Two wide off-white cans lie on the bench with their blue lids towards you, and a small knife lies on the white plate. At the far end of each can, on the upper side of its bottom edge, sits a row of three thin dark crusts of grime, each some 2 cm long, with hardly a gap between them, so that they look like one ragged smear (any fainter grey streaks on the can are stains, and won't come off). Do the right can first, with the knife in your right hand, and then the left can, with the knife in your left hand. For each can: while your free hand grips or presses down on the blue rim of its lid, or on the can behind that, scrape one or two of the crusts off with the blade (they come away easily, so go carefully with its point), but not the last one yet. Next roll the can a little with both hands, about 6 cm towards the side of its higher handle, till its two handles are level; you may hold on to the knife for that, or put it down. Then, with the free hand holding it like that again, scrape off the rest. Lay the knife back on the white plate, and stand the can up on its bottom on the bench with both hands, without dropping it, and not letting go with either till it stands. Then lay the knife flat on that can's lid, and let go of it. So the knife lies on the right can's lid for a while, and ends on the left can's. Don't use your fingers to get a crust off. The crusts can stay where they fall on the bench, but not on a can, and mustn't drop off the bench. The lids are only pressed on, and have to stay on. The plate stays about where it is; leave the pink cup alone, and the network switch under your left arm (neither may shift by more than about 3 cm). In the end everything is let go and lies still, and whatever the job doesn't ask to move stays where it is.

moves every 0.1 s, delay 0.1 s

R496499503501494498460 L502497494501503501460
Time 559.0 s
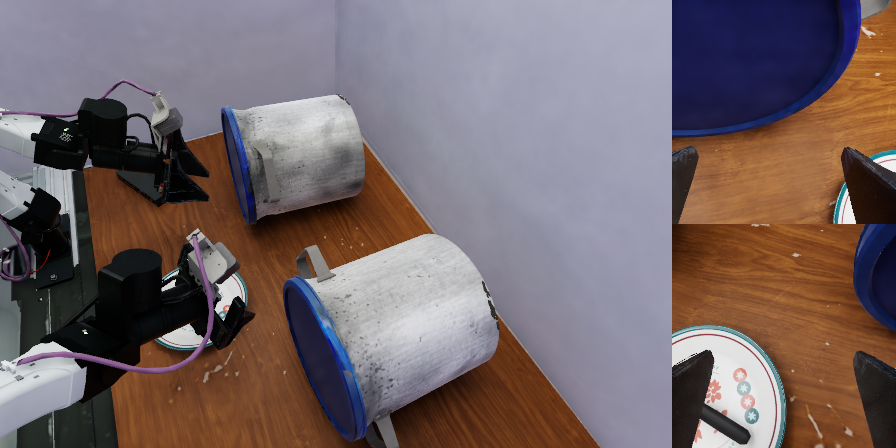C549 R458660353563540567567516427086 L436657415593533515522482404086

R493498506503488497460 L504493488503506501460
R489497509504483495464 L507490482504509502460
R489491512507481493492 L510484479505511501460
R488491515508478492495 L514473475506514499460
R486494516508475491500 L515466471507516498472
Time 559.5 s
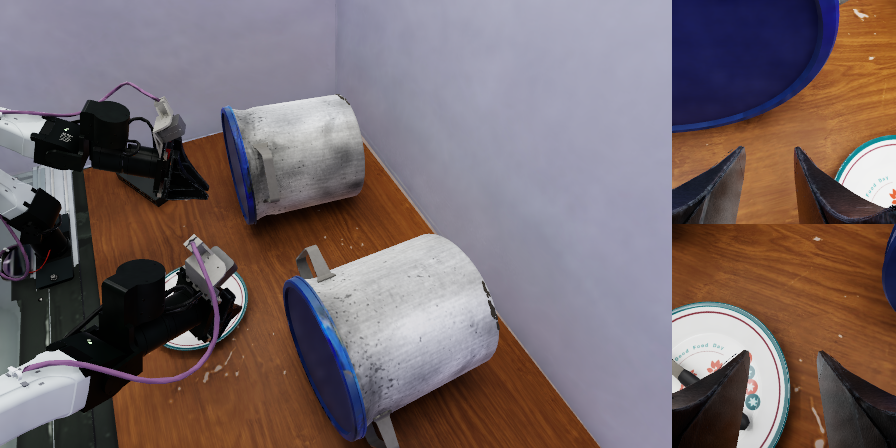C549 R454664354553541575576515437041 L436658411592537510517486402017

R484496515509473491500 L516463467507517497494
R482497515509471491500 L515463465507518497500
R481496515509470491500 L514464465507518498500
R480494515509470490500 L513465466507518498500
R480490516510470489500 L513464466507517498500
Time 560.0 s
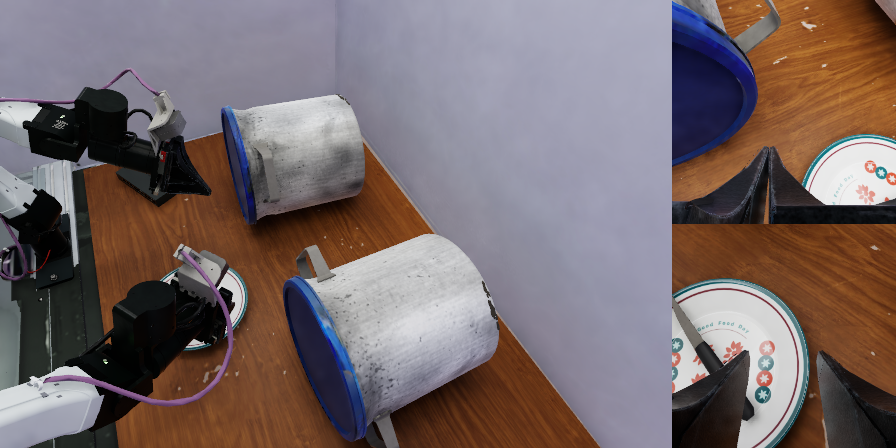C549 R449668357531534589592514462041 L441647400594535496498493400000

R481489516511470489500 L513464467506516498500
R482489516511471489500 L513465466502512498500
R484489515511471489500 L512466466499508497500
R483490514511471489500 L511468463495506497500
R483490514511471489500 L510469462493504497500
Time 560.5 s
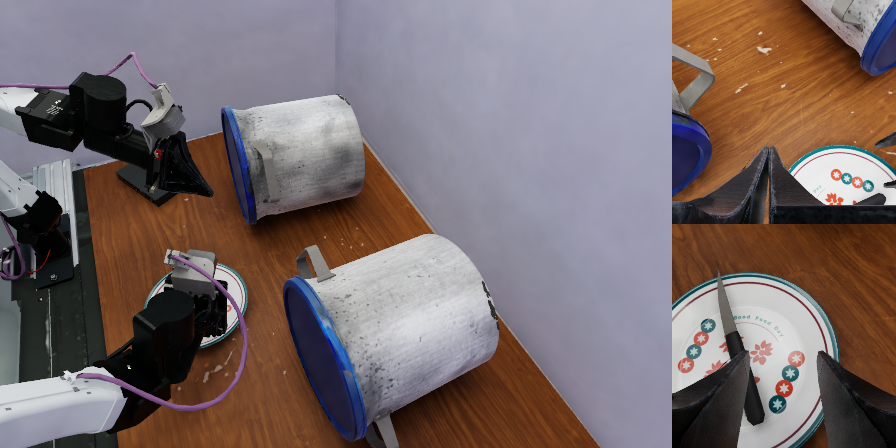C549 R443670361503527596599510494041 L446637388592534483483497402000

R480495514510474490500 L510467461491502497500
R477498515510476491500 L510467462491501497500
R484493513509482492500 L507472474493500497500
R487498514508488493500 L507474478493500498500
R489500514507493494500 L507477481494499498500
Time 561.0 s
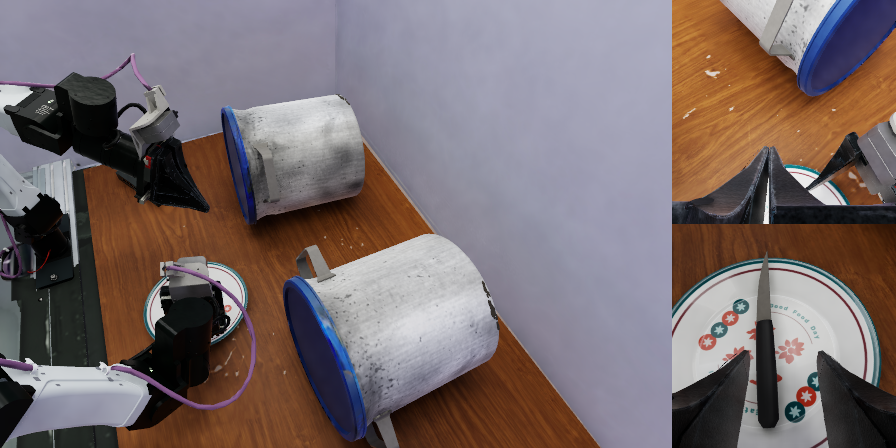C549 R436675362480524595598507518041 L449630373591532474476490403000

R489504515506496495500 L507475478494500498500
R491504512505497496500 L505478481495500497500
R494504510504499497500 L504479486495500497500
R495504507504500497500 L504480490495499497500
R495505506503500498500 L505480490496499497500
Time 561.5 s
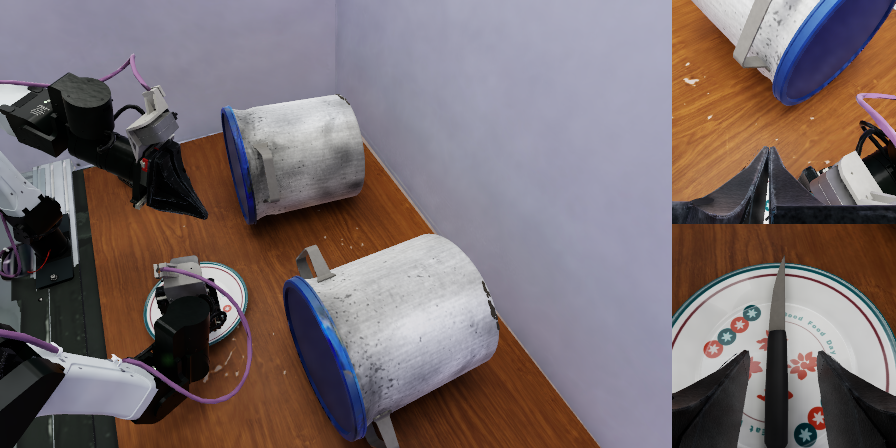C549 R432679365476522595597504524041 L450627367591531472475486404000

R494506505 L505480489496500497500
R496504505 L504481490496500497500
R496503505 L503482492497500497500
R498498505 L501482496497500496500
R500493505503500499500 L500482499498499496500
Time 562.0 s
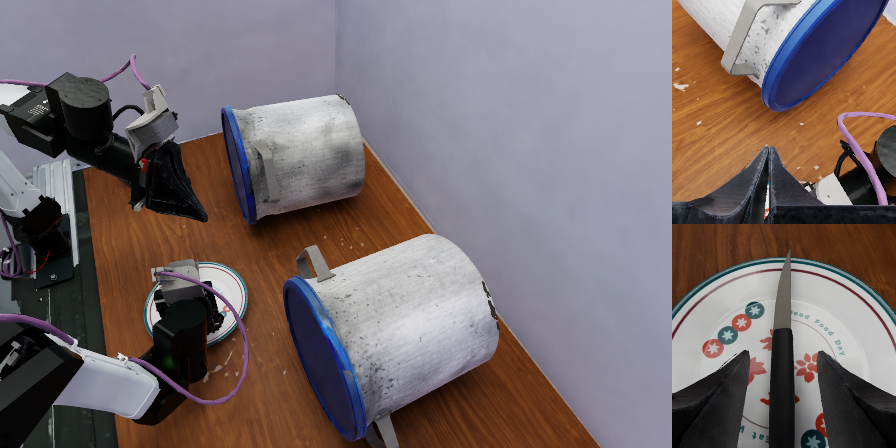C549 R431682366476522595597502524041 L451625364591530470474484405000

R501492504503500499500 L500483500498499496500
R501492504503500499500 L500483500498499496500
R501492504503500499500 L500483500498499496500
R501492504503500499500 L500483500498499496500
R501492504503500499500 L501483500498499496500
R501492504 L500483499498499496500
R500493504 L500484499498500496500
R500494503 L499488499498500497500
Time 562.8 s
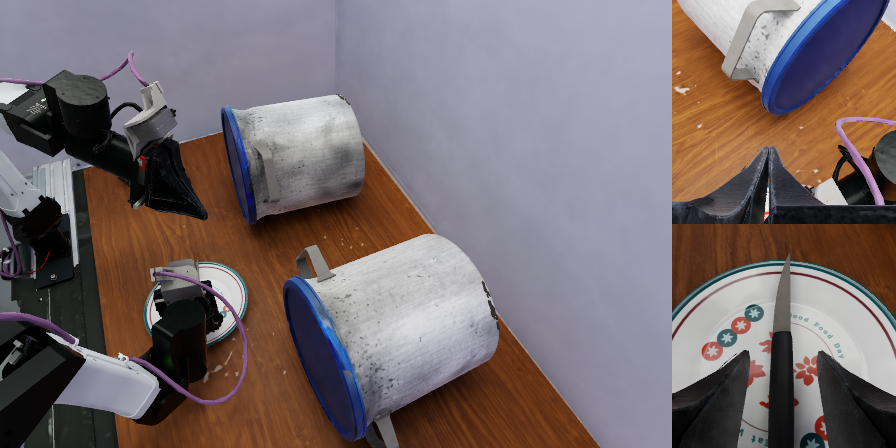C549 R431682367476521595597502524041 L451623364591529471475484405000

R500495503 L499492500
R500496503 L499494500
R500497502 L500495500
R501497502 L501497500
R502497502 L501498499
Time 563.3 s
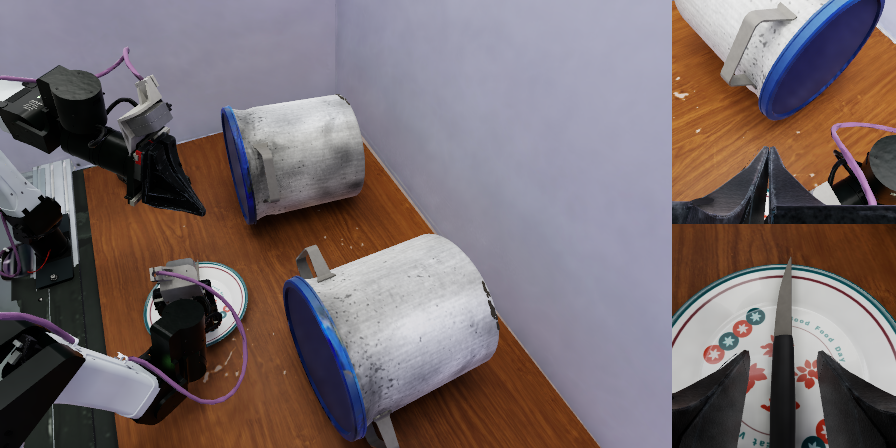C549 R431681367476520595597502525041 L451621364592527471474483405000

R502497502
R502497502
R501498501
hold
hold
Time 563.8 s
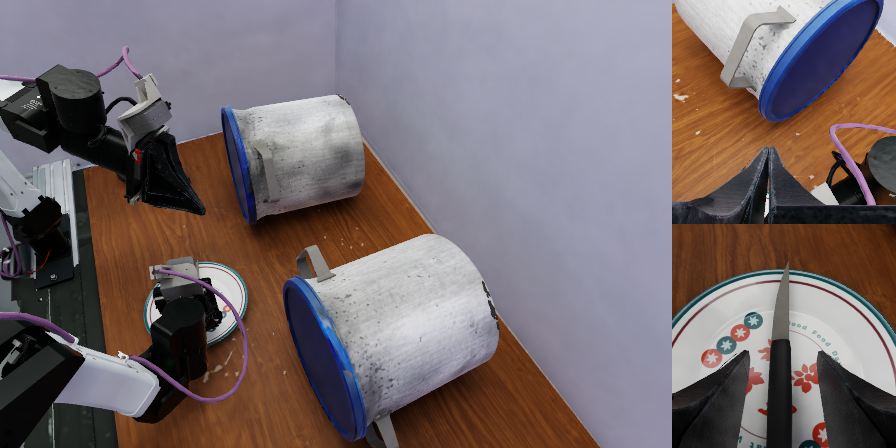C549 R431680368476520595597501525041 L451621364592526471474483405000

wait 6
R499509507501501499500
R498516514503501498500
R496525515503501498500
R497533512501501500500
R499529506500501501500
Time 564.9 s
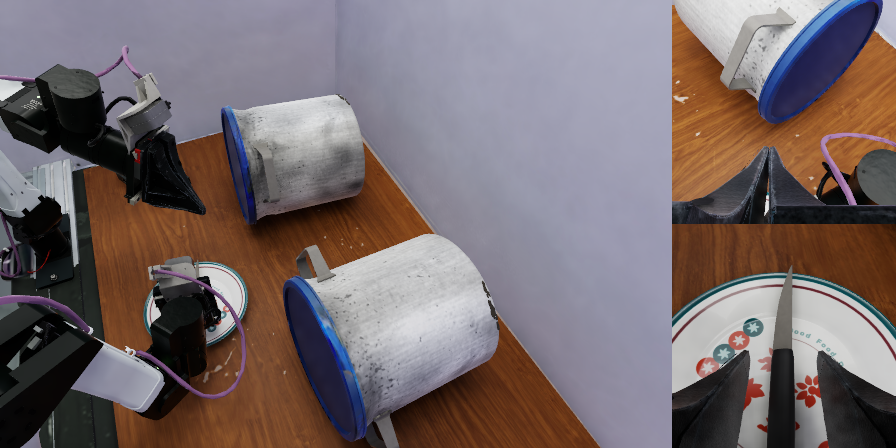C549 R429685371475519595597499525041 L451620364592526471474483405000

R501522503500501501500
R501512502
R500506500
R500503500500500500460
R500504499499500500460
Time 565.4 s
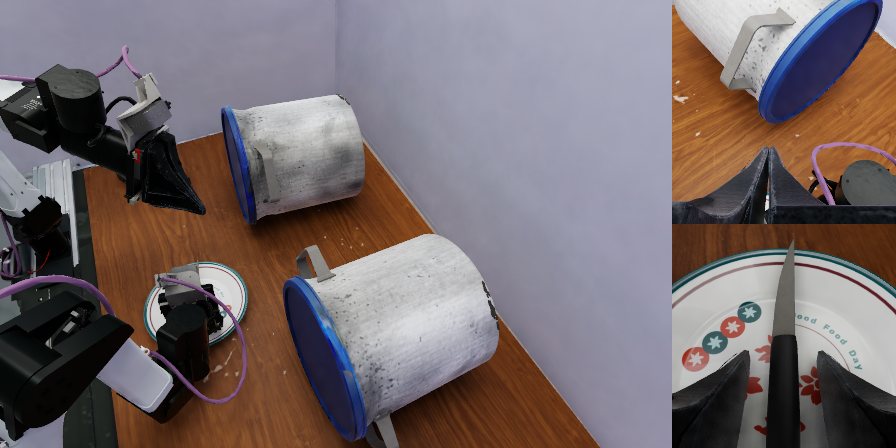C549 R429690371476519595597500525035 L451620364592526471474483405000

R499505499499500501473
R499505499499500501485
R500502499499500501485
R500500500498500501485
R501486498
R502472497497501502490
R504460492497502502490
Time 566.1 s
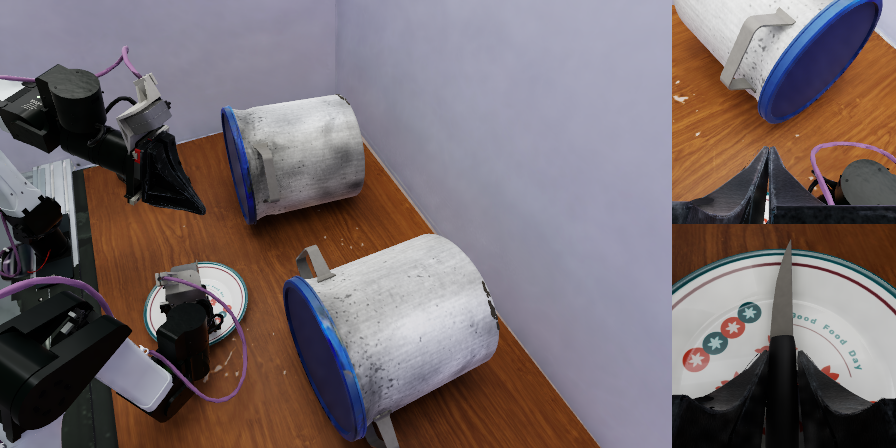C549 R429689371476520595597501525017 L451620364592526471474483405000

R506456488496504502490
R509465481494505503490
R511475475492507504490
R517483469492509504490
R518487465492509504490
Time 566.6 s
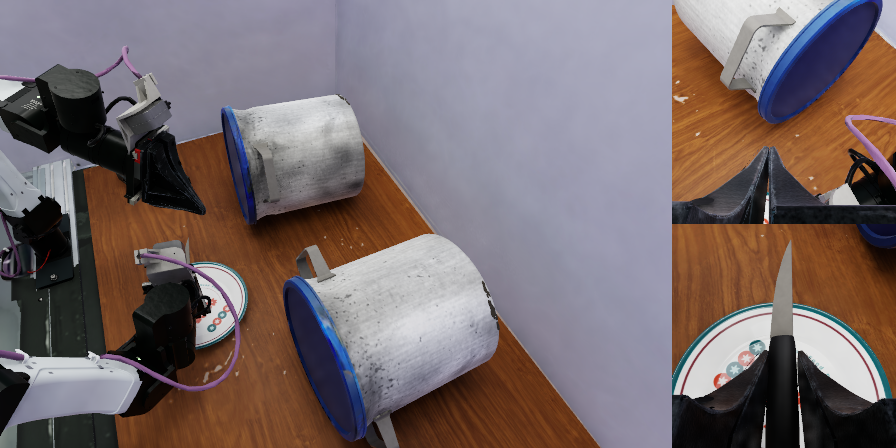C549 R431668368479517596598499522017 L451620364592526471474483405000

R519489463492510504490
R518492462492509504490
R516493463493509504490
R516493465493508503490
R515493464493508503490
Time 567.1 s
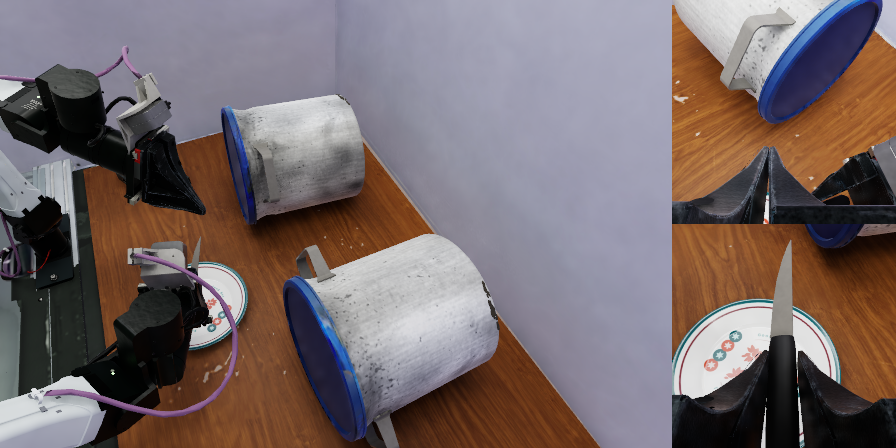C549 R439655357492517598600498508017 L451620364592526471474483405000

R515491464493508503490
R515488464494508503490
R516484465495507502490
R516483466496507502490
R515484466496506503490
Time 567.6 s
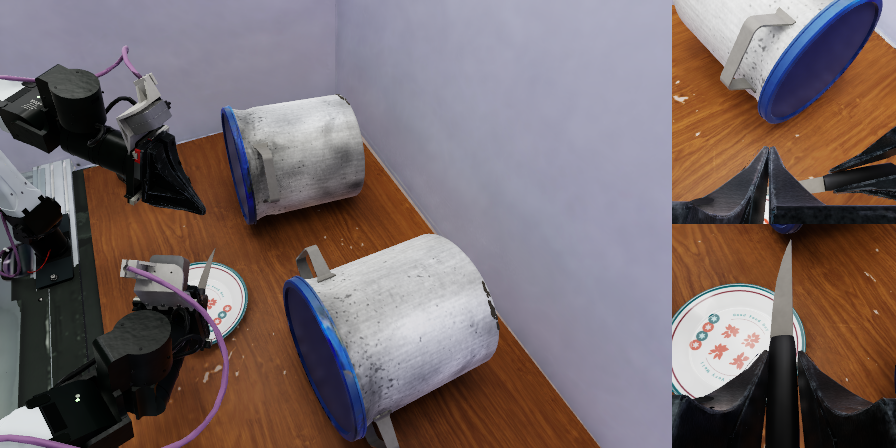C549 R446646344506520598600499494017 L451620364592526471474483405000

R515484466495507503490
R515484467495508504490
R517485468495509504490
R519487468495510505490
R524491470494512507490
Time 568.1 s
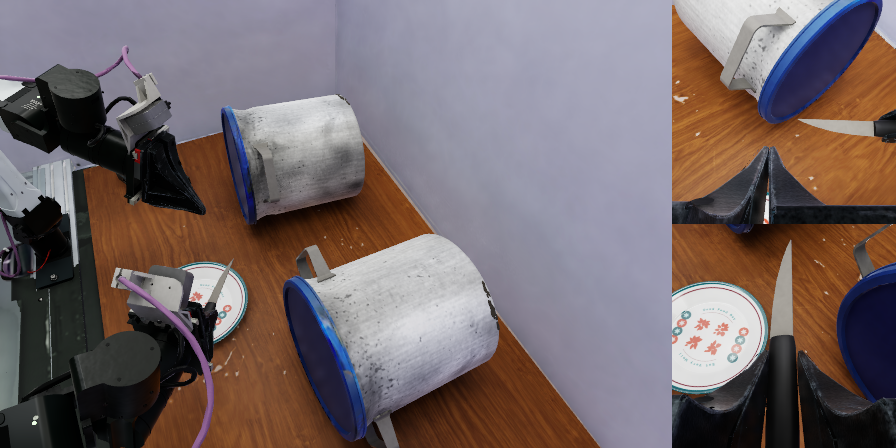C549 R455636331520521596598498479017 L451620364592526471474483405000

R529493473494514508490
R531492477494517508490
R535492478493519508490
R537489479493522508490 L501500500
R539486479494524508490 L503498500
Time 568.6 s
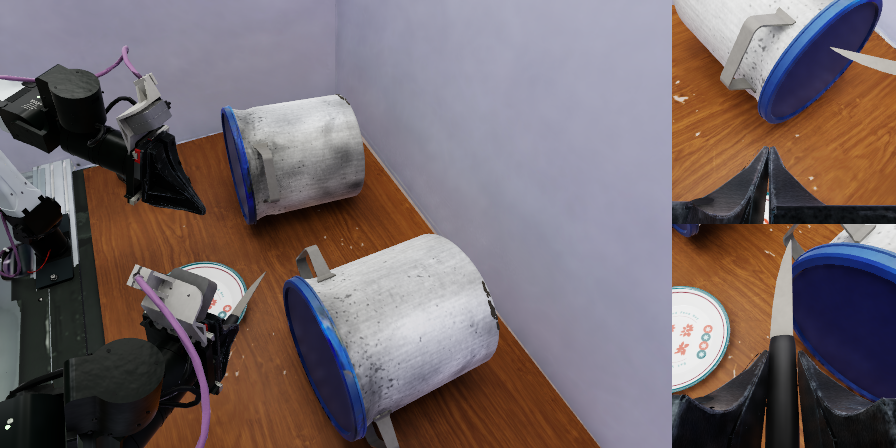C549 R466628323537526589592500461017 L451620364592526471474483405000

R539485482495524507490 L510497498499500499500
R540485483495524508490 L516495497498501498500
R541488489495522508490 L527495495497501497500
R542489494495520508490 L535495494496501496500
R540498503496515509490 L542493491495502495500
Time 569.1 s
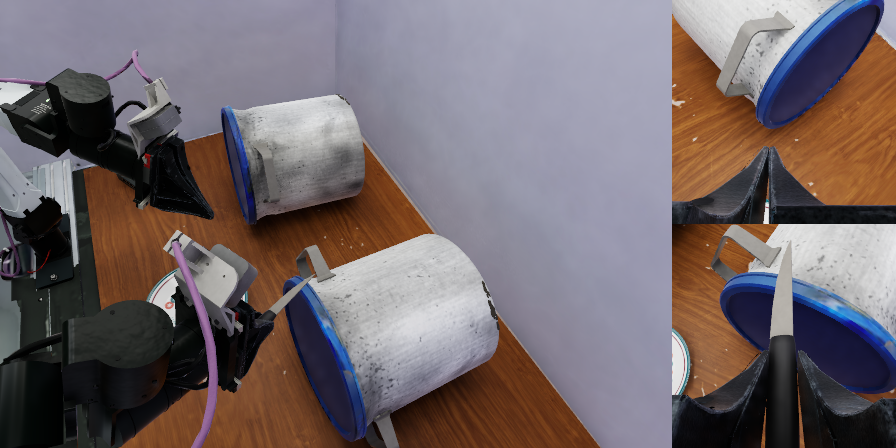C549 R479617318557531576580501440017 L455622362592526470474483405000

R538504511497510509490 L545493493495501495500
R536510518497507510490 L545494492495501496500
R536512522497505510490 L544494490495501496500
R537512525497504510490 L541495487496501497500
R537512526498503509490 L540497486496500497500
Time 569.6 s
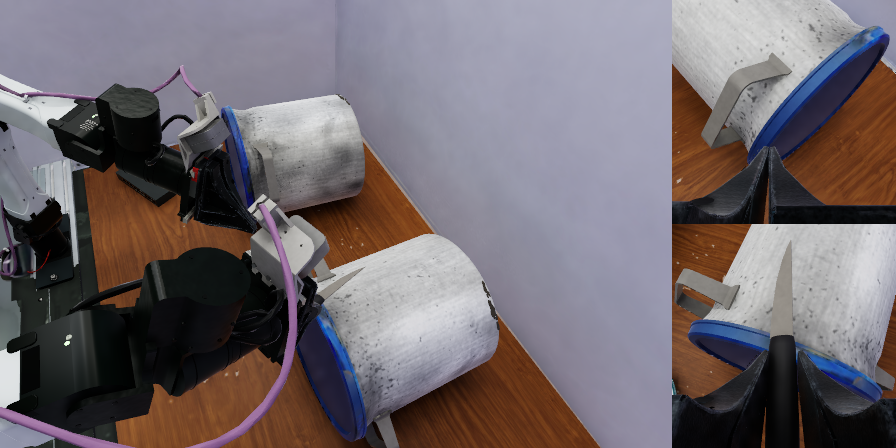C549 R494616324562538569573505432017 L472624357592524468473480406000

R537513527498503510490 L536497482497500498500
R536514527497503510490 L532496477497499498500
R536513527497503510490 L527494472
R535514526497503510490 L523495467
R532515524497503510490 L518496465
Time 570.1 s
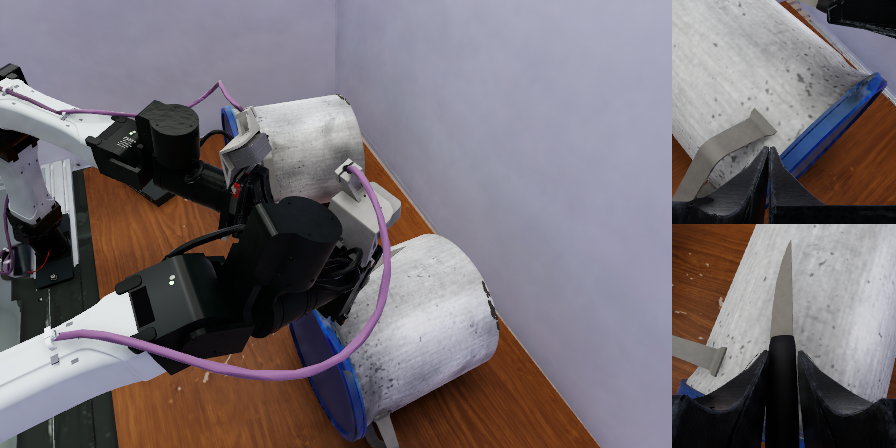C549 R508617335560545567571509430017 L486623348592521467472478407000

R528516521497503509490 L515500470501499502500
R522516517497502509490 L512503479501498503500
R517516513497502508490 L510505485502498504500
R515514510498502507490 L508506489501498503500
R512515508498502507490 L507506490501498503500
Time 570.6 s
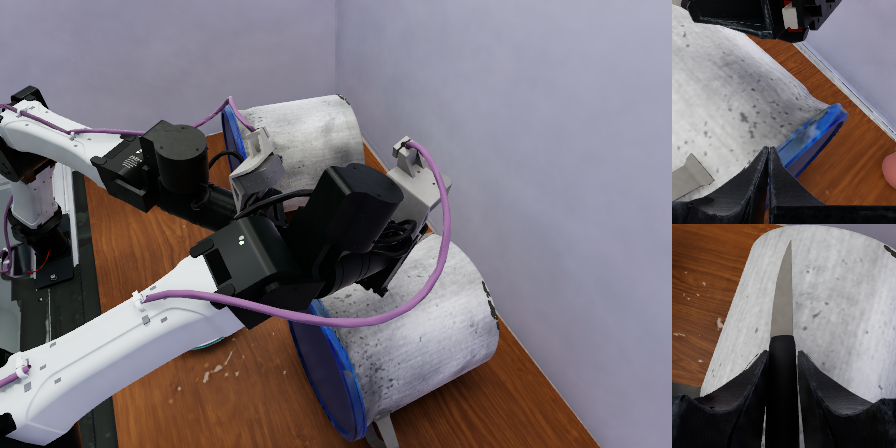C549 R519618343558549565569512429017 L492620336592519466470478407000

R510515507498501506490 L505507492501498503500
R509515506498501506490 L504506493501498503500
R507515505498501505490 L503505495501498503500
R506511504498500504490 L502501500501498502500
R505506502499500502490 L502497504500498501500
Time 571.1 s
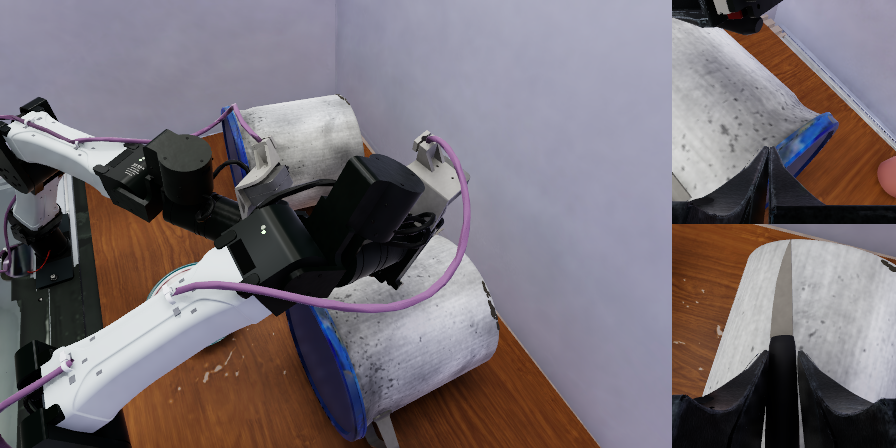C549 R523618345558550564568514428017 L493620331592519466470478407000

R504506502 L501498506
R502509501 L501500506
R502511501 L501502505
R502510501 L501502505
R502510501 L501502505
R502510501 L501501506
R502510501 L501501505
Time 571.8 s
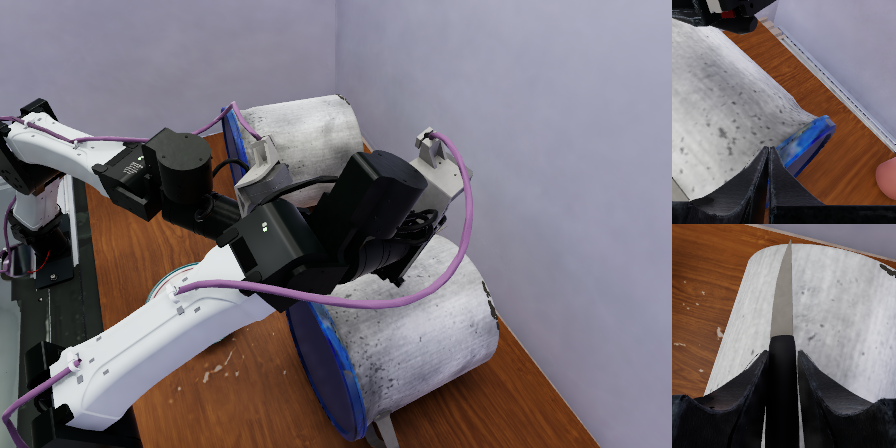C549 R523618346558550564568514428017 L493620331592519466471478407000

R502509501 L501500504
R502505500 L501500502
R501503500
hold
hold
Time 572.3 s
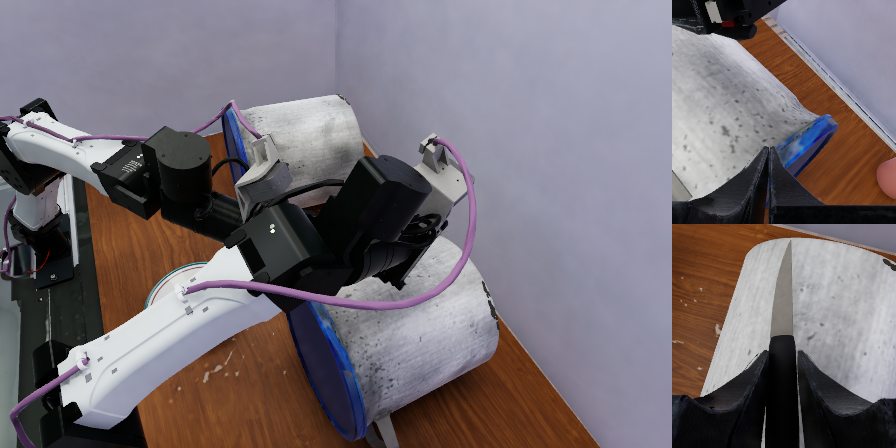C549 R524620346557552564568514428017 L493620332592520467472478407000

hold
hold
hold
hold
hold
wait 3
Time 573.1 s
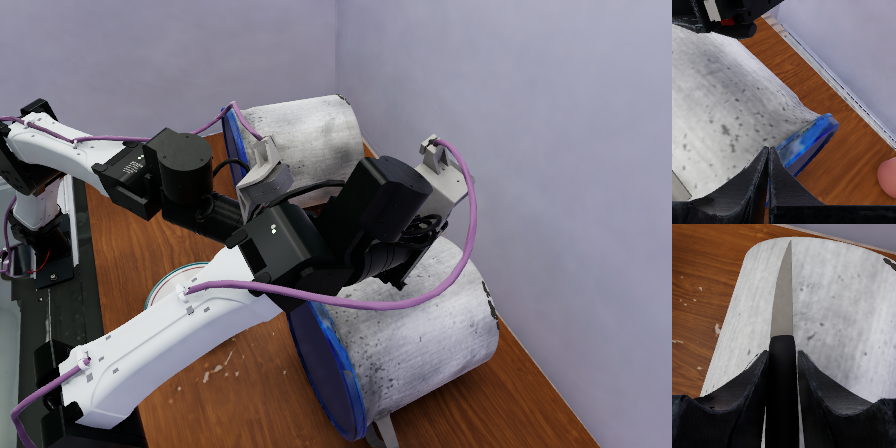C549 R524620346557552564568514428017 L493620332592520467472478407000

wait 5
R505501491501502502490 L502503498493499501500
R511503483503504503490 L505507497485497502500
R515506476504505505490 L504510497485497501500
R519508471505506507490 L503515498489498500500
R518511470506506508490 L501520500495499500500
R516513473506505508490 L500515502497500498500
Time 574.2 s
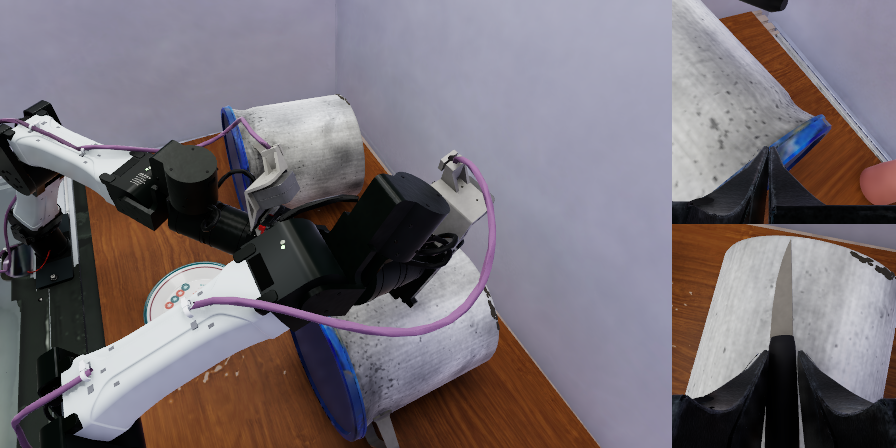C549 R528620339560552561563517424017 L494625330592520467475467409000

R514515476506504509490 L500515502499500498500
R513517476506503509490 L499522503500500500500
R510521485505502509490 L497522504
R506525494503500509490 L495522505503500504500
R502528503501499509490 L494522506504500506500
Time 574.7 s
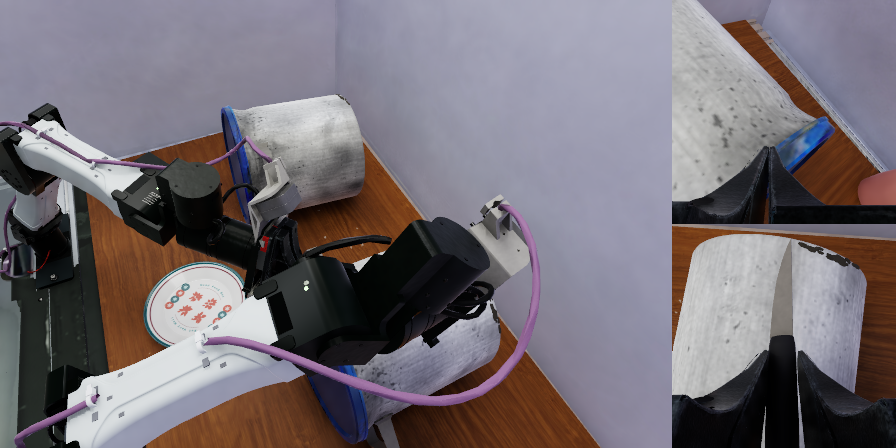C549 R533621328561552560556525421017 L496627329593513466473465410000

R501530507500498509490 L494522506504500507500
R500530506500498509490 L494522506504500507500
R499529506500498509490 L494522506504500507500
R497523505500498507490 L494522506504500507500
R496519504500498507490 L495521504504500507500
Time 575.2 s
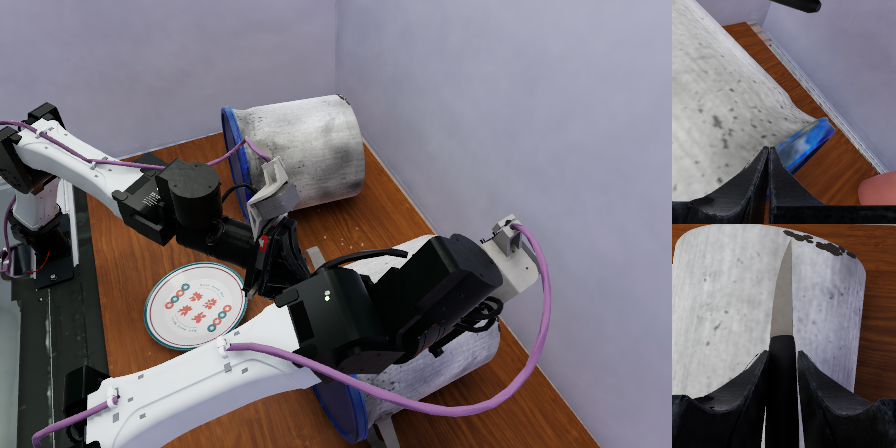C549 R535627328559555560555528421017 L496627330593513467473465410000

R496518504500498506490 L496521502504500506500
R496516504500498506490 L497520500504500506500
R496514504501498505490 L498519500503500505500
R496514504501498505490 L499519499503500505500
R497513504500499505490 L499519499503500505500
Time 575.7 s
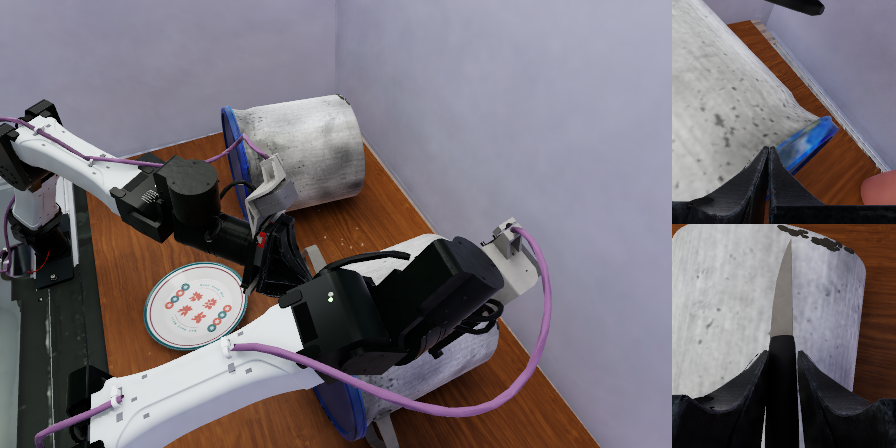C549 R535629328557556560554529421017 L495627331594513467474465410000

R498508503500499503490 L499518499503500505500
R499504502 L499518499503501505500
R498500502 L498518499503501505500
R498500502 L498518499503501505500
R498500502 L499518499503500505500
R498500502 L499518499503500505500
R499500501 L499518499503500505500
R503501504501499499490 L499518499503501505500
R507503507501499498490 L499518499503501505500
R512504509502499496490 L499518499503501505500
R517505511502499495490 L499518499503500505500
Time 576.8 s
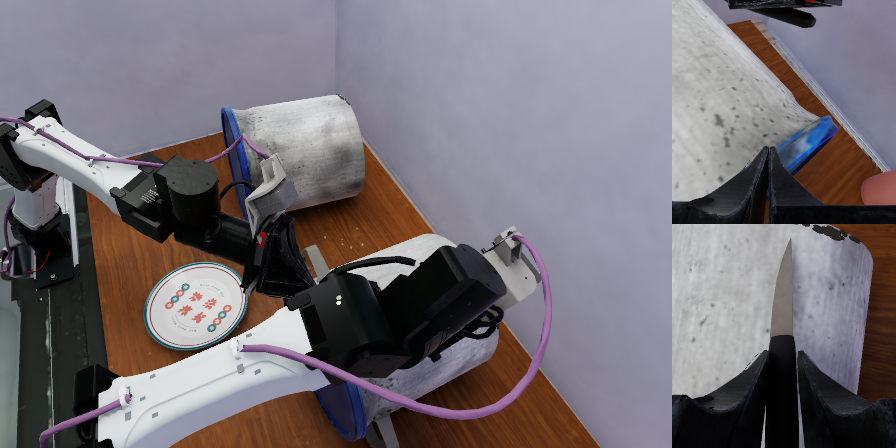C549 R535632329555557560554530422017 L495627331594513467474465410000

R518505511502499494490 L499518499503500505500
R519505510502499494490 L499518499503500505500
R516487505503500490490 L499520498504500506500
R513471501504501487490 L499522497504500506500
R507459496504502487490 L499518496504500506500
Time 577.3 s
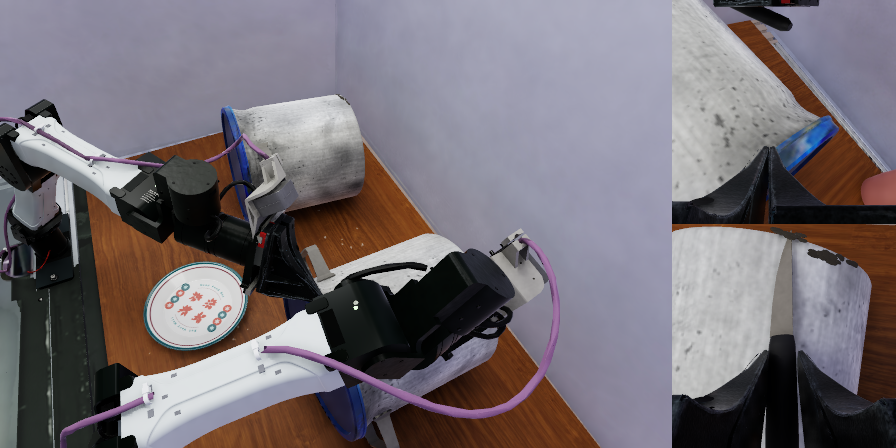C549 R539635332557554562556530423017 L495627331594513468474465410000

R503452493504502487490 L499515495504500506500
R494454490503503490490 L500504494504499505500
R488453489502503492490 L501495494503499504500
R484454488501503494490 L502489492502499502500
R486460488501503495490 L503490490
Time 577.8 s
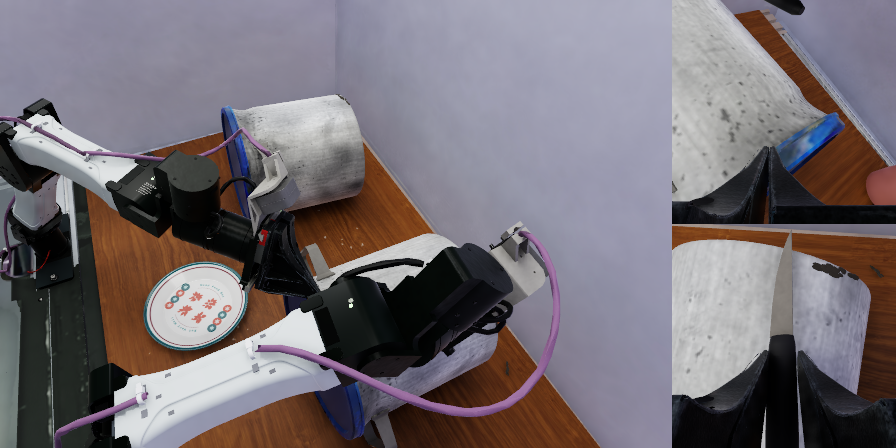C549 R539631332558552563557529423017 L494628332593520470477466409000

R489469489500503496490 L503484490500501497500
R492473490500503496490 L503480490499501495500
R492472491500503496490 L503476489498501493500
R493470491501503495490 L503473488497501492500
R493468491501503494490 L504470488496501491500
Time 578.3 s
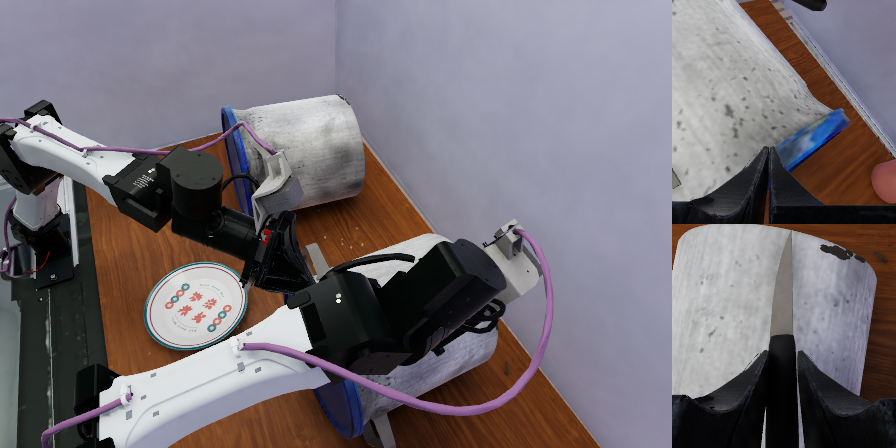C549 R535630331556555562555531423017 L494628333593524471480468407000

R494468491501503494490 L504467488496501490500
R494468491500503494490 L504464488495501489500
R494468491500503494490 L504462488495501489500
R496468492501503493490 L504462488495501489500
R498471493501503493490 L505462488494501488500
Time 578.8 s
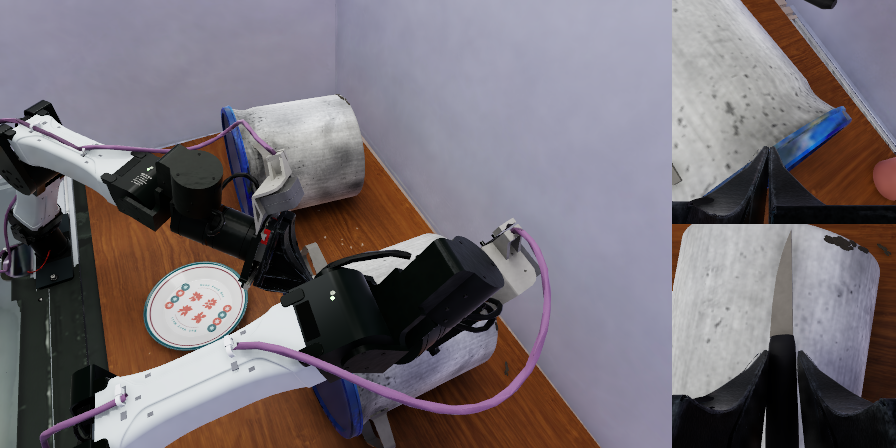C549 R534628330556556562555532422017 L494628333592526472480469407000

R498474493500503493490 L505462489494501488500
R498474493500503493490 L506462489494501487500
R498475493500503493490 L506462489494501487500
R499479494500502494490 L506462489494501487500
R500487496500501496490 L506463490494501487500
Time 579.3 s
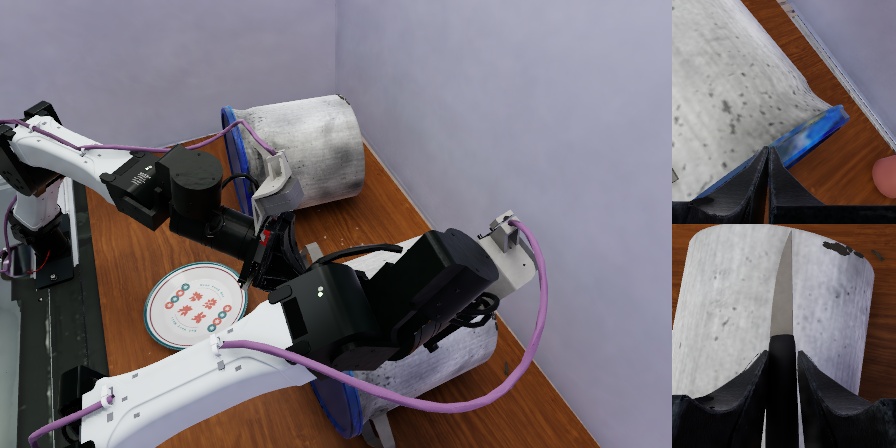C549 R533623329559553561554530422017 L494628332592526471480469407000

R503498498 L506465493494501488500
R505506500 L506470497495500490500
R505506500 L505478499496500492500
R505507500 L504486500497500495500
R505507501 L503495500499500497500
